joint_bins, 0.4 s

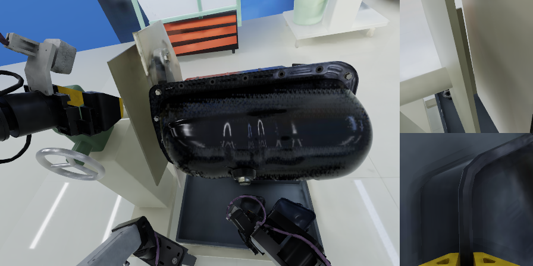R joints 63 185 100 25 23 -21, 272 91 84, 56 25 -79, 83 -28 49, 7. L joints 40 57 102 -85 32 24, 188 353 842, 84 1 -54, 1 -100 -1, 94. Camera 45 29 1031, 50 40 -76, 41 -89 -20

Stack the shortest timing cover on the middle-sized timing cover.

133 94 105 116 140 142 0 128 128 128 128 128 128 255
